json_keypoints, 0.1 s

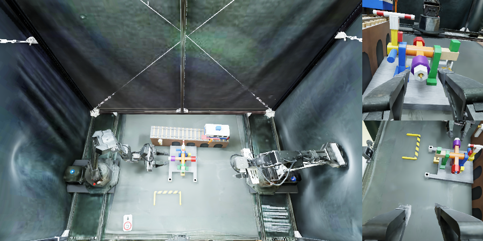R -27 -237 284, -6 59 -81, 99 12 1, 33. L 83 83 92, -2 -100 -2, -99 2 16, 38. Camera -228 7 1228, 44 0 -90, 0 -100 0
{"right": {"points": [-19.7, -307.5, 381.0, -53.7, -240.2, 284.0, -0.7, -234.0, 284.4]}, "left": {"points": [85.7, 202.7, 93.6, 54.3, 83.4, 96.4, 111.7, 82.2, 87.0]}}

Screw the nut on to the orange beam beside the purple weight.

{"right": {"points": [-19.7, -307.6, 380.8, -54.0, -240.4, 283.7, -0.2, -234.1, 284.1]}, "left": {"points": [90.3, 200.8, 85.6, 57.5, 81.9, 92.9, 115.5, 79.9, 81.8]}}
